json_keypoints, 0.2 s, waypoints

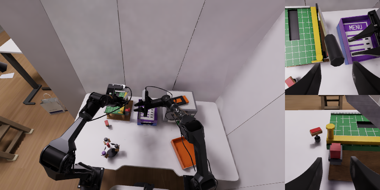R 417 85 167, -4 91 -42, 100 5 1, 35. L 365 177 303, 55 -23 -80, -16 -97 17, 40. Camera -99 12 972, 62 4 -79, 8 -100 2
{"right": {"points": [421.5, -23.4, 217.3, 389.1, 84.1, 166.7, 444.4, 86.6, 167.1]}, "left": {"points": [298.6, 204.7, 399.7, 360.2, 148.4, 308.5, 369.5, 206.5, 298.4]}}

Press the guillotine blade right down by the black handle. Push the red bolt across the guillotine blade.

{"right": {"points": [420.7, -5.3, 207.8, 388.2, 102.5, 157.5, 444.4, 104.9, 157.9]}, "left": {"points": [310.3, 200.0, 383.8, 372.4, 144.1, 292.6, 381.2, 202.6, 282.5]}}
